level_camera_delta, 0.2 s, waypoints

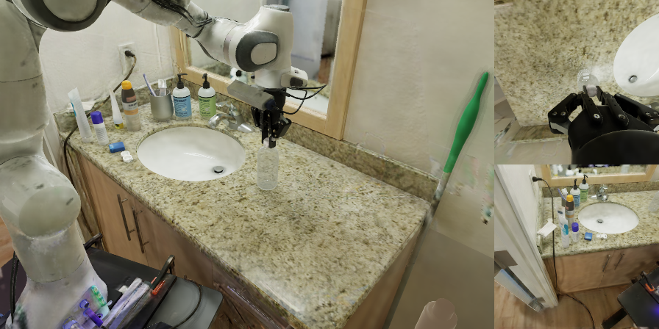R 59 496 848, -2 100 -2, -63 0 78, 28. Camera 650, 0 56 83, 100 0 0

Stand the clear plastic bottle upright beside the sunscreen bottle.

R499502499502500498472
